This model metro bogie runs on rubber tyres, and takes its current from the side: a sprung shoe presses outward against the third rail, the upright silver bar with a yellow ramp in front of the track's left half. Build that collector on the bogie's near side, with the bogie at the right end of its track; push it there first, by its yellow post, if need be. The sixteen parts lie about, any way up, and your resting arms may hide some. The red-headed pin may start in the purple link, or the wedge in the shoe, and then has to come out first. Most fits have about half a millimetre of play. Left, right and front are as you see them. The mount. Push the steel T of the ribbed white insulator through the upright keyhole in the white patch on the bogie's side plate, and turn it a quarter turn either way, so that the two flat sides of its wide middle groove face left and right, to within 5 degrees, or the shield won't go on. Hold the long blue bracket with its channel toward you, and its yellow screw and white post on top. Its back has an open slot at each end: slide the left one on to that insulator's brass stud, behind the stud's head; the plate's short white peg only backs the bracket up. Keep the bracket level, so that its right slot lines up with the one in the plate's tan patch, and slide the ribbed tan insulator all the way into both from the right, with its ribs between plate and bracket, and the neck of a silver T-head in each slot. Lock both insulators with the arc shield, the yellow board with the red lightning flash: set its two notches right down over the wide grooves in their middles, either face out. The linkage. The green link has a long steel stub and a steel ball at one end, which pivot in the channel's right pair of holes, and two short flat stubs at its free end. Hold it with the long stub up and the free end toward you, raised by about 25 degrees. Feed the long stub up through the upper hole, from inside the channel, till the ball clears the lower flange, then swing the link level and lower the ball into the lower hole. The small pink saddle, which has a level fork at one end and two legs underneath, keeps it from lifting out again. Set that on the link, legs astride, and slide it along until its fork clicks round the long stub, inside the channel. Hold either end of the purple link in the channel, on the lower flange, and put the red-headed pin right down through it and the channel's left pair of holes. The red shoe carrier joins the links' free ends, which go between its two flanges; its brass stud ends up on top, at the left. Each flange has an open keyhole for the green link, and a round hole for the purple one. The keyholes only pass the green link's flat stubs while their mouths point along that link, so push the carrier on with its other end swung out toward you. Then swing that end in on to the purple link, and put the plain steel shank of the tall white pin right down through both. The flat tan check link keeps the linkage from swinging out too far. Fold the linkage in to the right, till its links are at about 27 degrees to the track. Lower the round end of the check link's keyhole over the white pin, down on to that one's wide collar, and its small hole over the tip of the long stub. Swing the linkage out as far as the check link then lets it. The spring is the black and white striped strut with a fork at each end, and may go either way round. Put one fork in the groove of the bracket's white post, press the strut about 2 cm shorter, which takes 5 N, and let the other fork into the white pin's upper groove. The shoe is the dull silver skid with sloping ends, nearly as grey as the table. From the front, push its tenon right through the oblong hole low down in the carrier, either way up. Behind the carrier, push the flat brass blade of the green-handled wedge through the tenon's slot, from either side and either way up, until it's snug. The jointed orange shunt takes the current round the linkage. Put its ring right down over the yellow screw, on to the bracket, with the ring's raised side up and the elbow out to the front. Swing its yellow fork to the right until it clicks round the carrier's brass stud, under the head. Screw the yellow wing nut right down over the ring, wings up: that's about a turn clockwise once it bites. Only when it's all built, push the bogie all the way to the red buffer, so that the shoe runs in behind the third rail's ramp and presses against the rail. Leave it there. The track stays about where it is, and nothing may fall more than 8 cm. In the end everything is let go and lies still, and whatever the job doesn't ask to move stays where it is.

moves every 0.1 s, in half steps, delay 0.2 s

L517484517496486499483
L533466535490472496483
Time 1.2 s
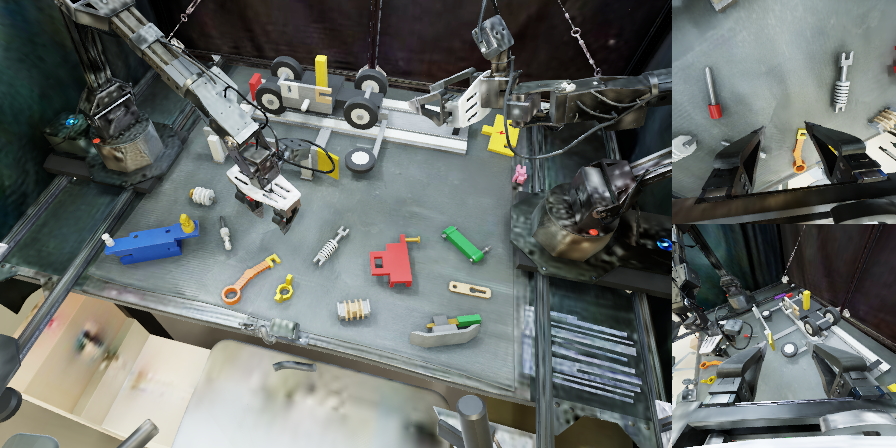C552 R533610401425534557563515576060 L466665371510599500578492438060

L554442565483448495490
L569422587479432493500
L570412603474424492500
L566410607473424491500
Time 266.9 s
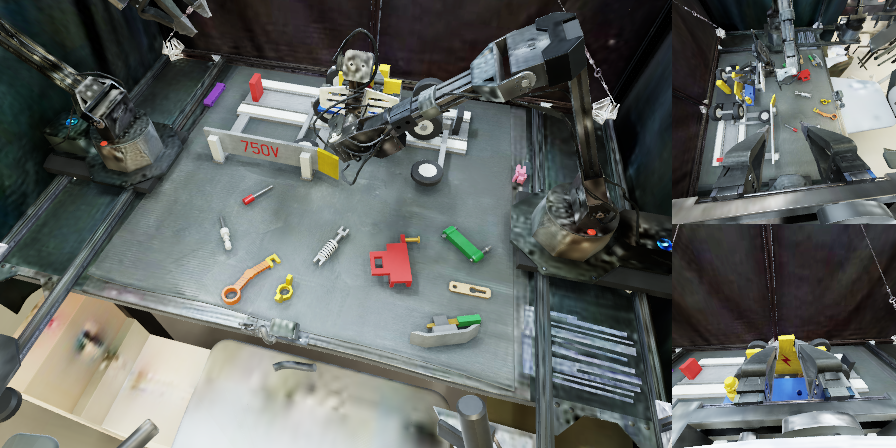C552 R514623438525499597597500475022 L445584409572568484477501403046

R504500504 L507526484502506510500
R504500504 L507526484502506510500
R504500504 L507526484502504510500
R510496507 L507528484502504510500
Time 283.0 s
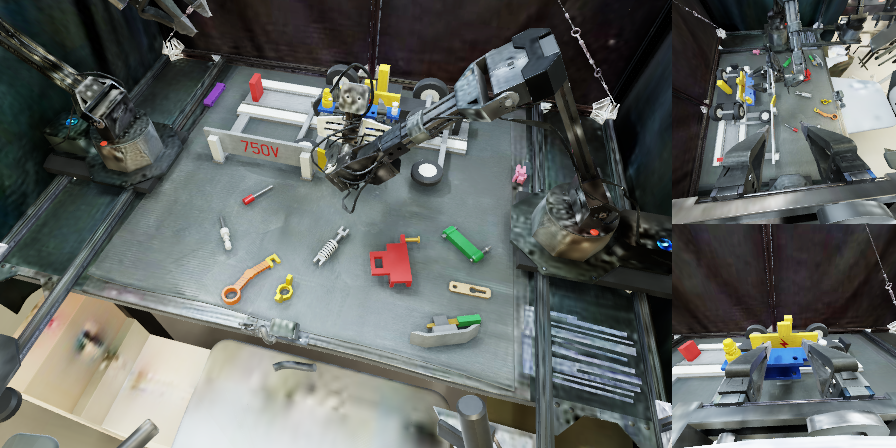C552 R513633430525501597597499475047 L444584409572568483477501403046

R496486496 L508528486502504510500
R496488496 L508528483500506511500
R497490497 L507526484502506510500
R496490496 L507528484502506510500
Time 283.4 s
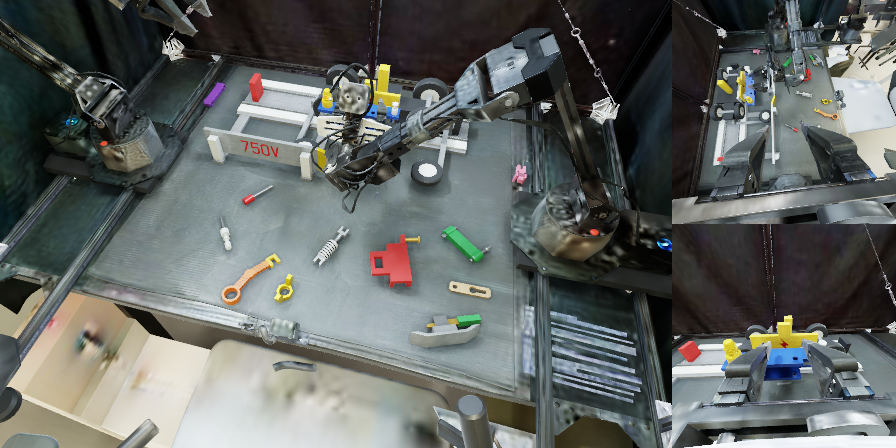C552 R512633430525500597597499475047 L445584409572568484477501403046

R496488496 L507528484502504510500
R496490496 L507528484502504510500
R497490497 L508528486502504510500
R496490496 L508528483502506510500
R496490496 L505528483500506511500
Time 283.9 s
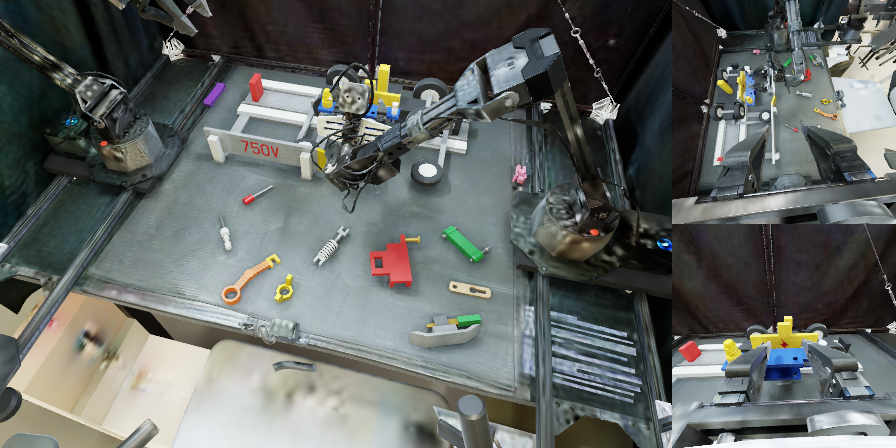C552 R512633430525500597597499475047 L445584409572568484478501403046

R488470469502498504491 L538540481503508517500
R477452443503496508491 L569552480506510522500
R481448418497498500494 L610556494509508525500
R489452410491502492500 L633550508508506524500
R520476447479510469500 L642554525503504520500
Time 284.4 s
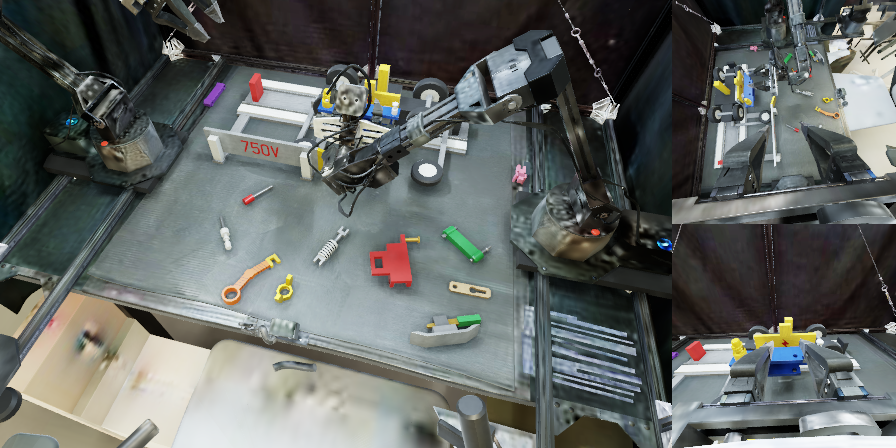C552 R510629422524500597597498476038 L454587409567573484474503403046

R546494486471518453500 L641558535500506517500
R560504510462520444500 L631568545499504516500
R563508513459518442500 L623572551499504513500
R562512510455514440500 L615580557499504513500
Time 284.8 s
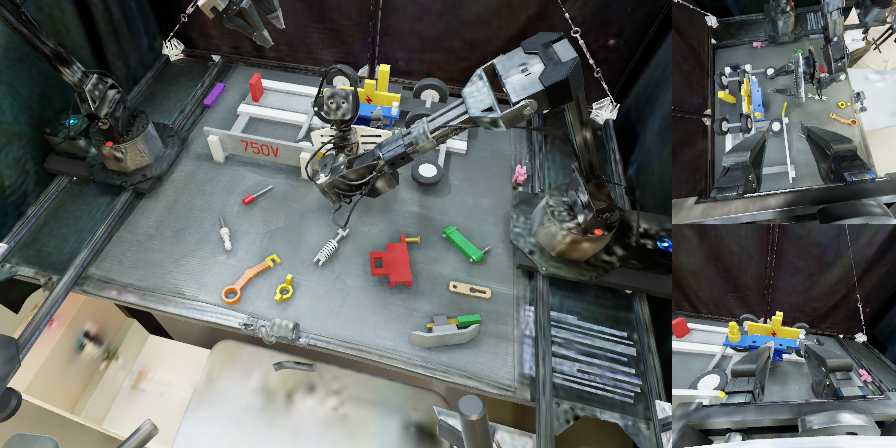C552 R514629416533508594590467472038 L478594417561578486473504404046

R561510506453512442500 L608582564497502511500
R559510501451510445500 L599586570496500510500
R559508499448508448500 L594590573495500509500
R556510496445504448500 L583596576495500509500
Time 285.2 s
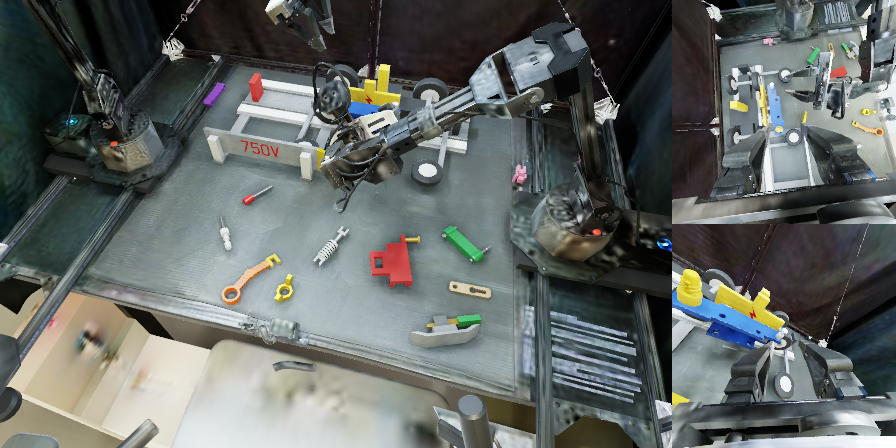C552 R524632417545520587566427482038 L497605432558581487473504404046

R555508494444504449500 L577598579493500507500
R554510490444502452500 L566602582494500506500
R554506490441500455500 L557602582493500504500
R552508486440496456500 L544588564493500504500
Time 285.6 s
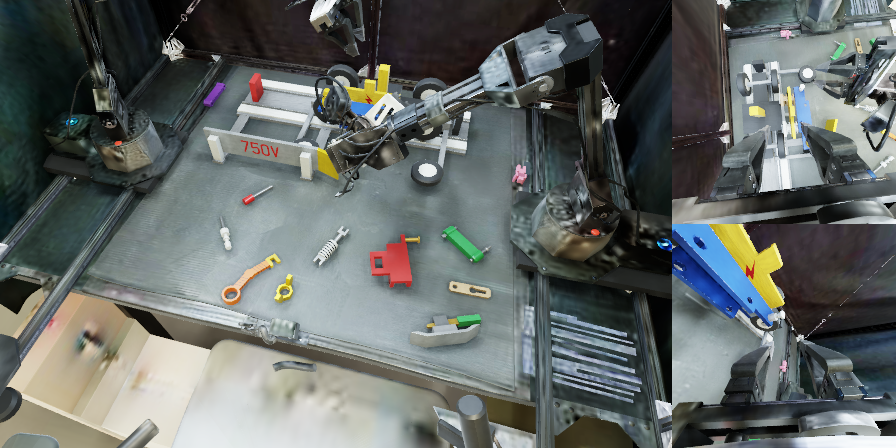C552 R534636415557534575533407517038 L512621452556582487475502403046

R551508485437496459500 L534574543493500504500
R549508483435494461500 L519540515496502502500
R546506483433492463500 L507516501497502500500
R542506479433490466500 L505506489
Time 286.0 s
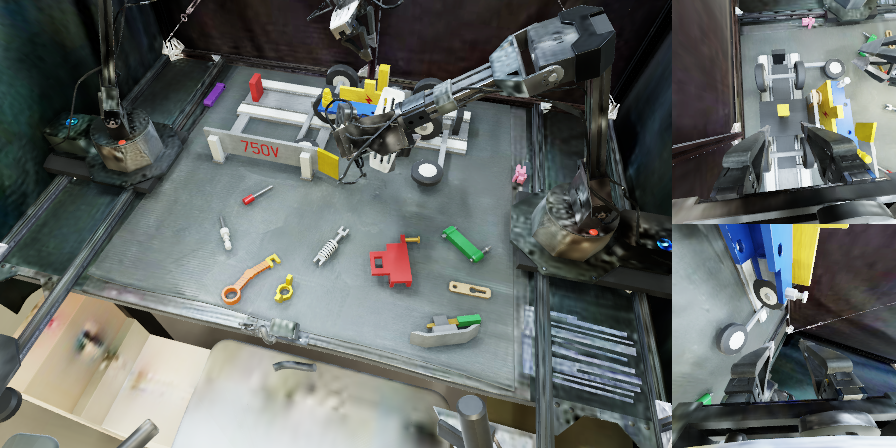C552 R541638413565545562505417555038 L516630464556582488477501403046

R542506479433488469500 L507512479
R539506476430486472500 L506512476
R538506475430484475500 L505514474
R538506472427484478500 L505516474496504504500
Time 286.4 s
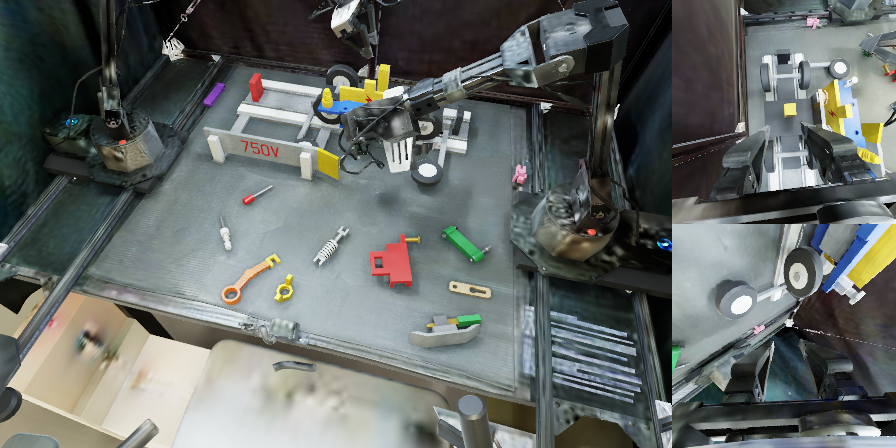C552 R547640409570553548486445582038 L516629465557581488477502403046

R535506472427482481500 L505514474496504504500
R530506471426480485500 L505516472496504504500
R529506470426478488500 L504516473496504504500
R527506465426476491500 L504516473496504504500
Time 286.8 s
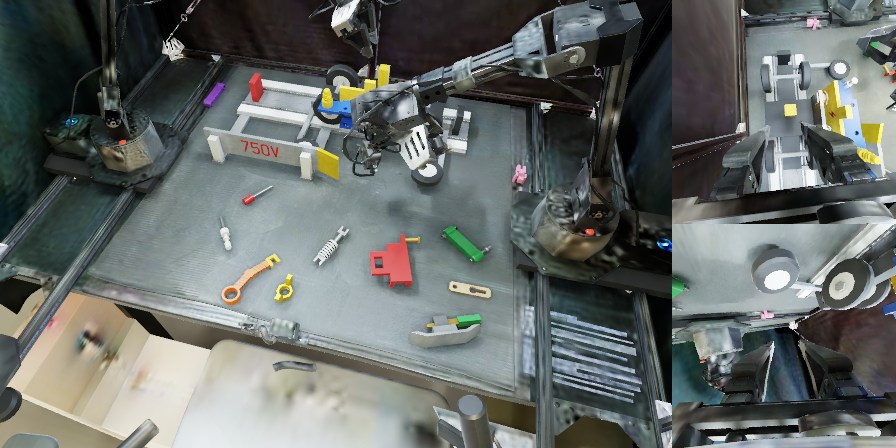C552 R551641404573561531469490594038 L517629465557581488477502403046

R525504465426476493500 L504516473496504504500
R523504464425476498500 L504516473496504504500
R520504464425474500500 L505516472494504503500
R519502463427472505500 L504518473496504504500
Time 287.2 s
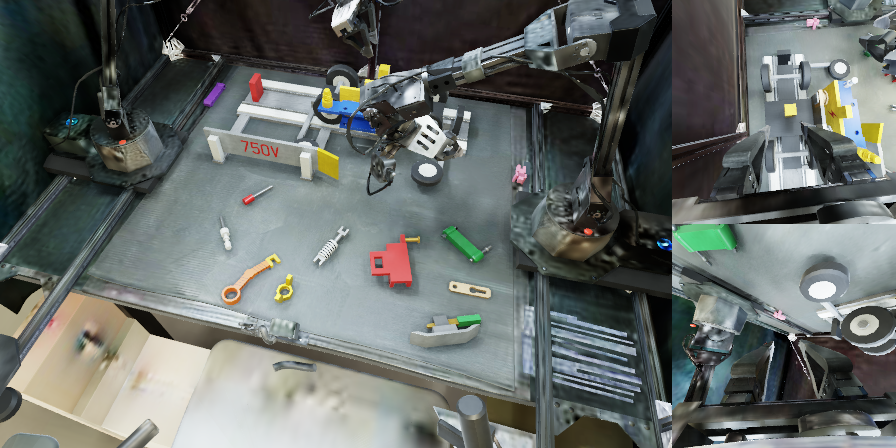C552 R555642399572568513454534582038 L517629465557581488477502403046

R516502460427472507500 L504518473496502504500
R513500460427470510500 L504518473
R512500459428470515500 L504516473496504504500
R507498457428470520500 L504518470496504504500
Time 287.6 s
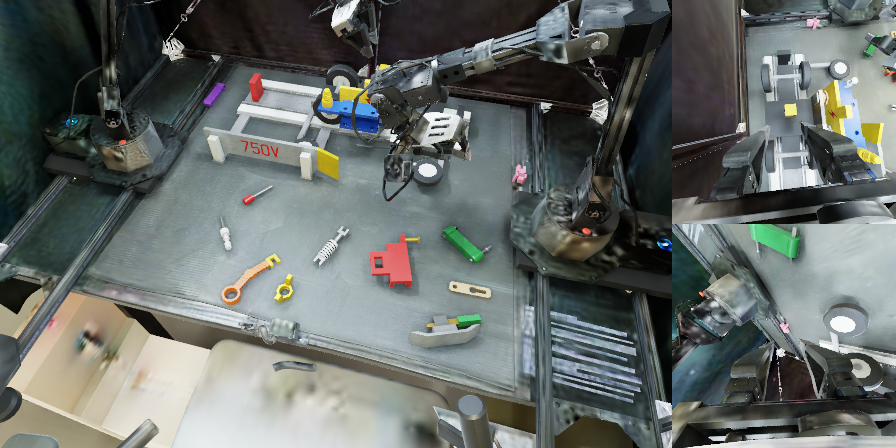C552 R556643393569572495439562549038 L517629465557581489477502403046

R505498457430470522500 L502518472496504504500
R503496456430470524500 L504516473494504503500
R502494458431470529500 L504518470496504504500
R498492456433468533500 L502518472496504504500
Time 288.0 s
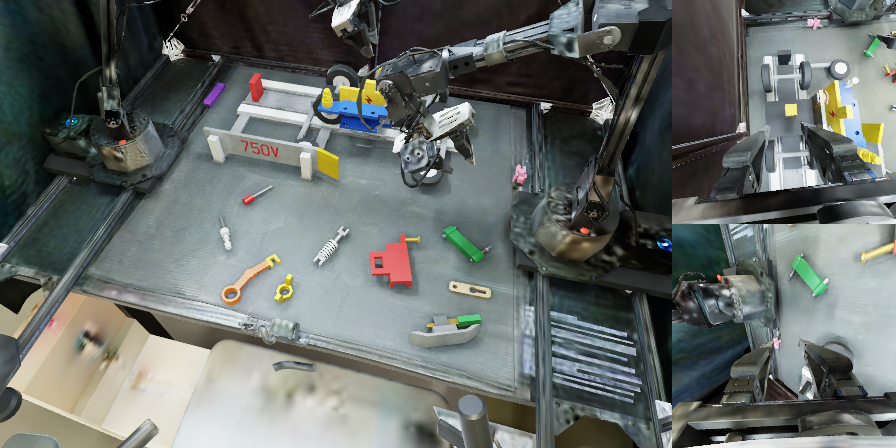C552 R556642386562575477424565505038 L517629465557581488477502403046

R496492455436468536500 L502516472496504504500
R495490456439468538500 L502518472496504504500
R493486458440470540500 L504518470496504504500
R491494461444472541500 L504518473496504504500
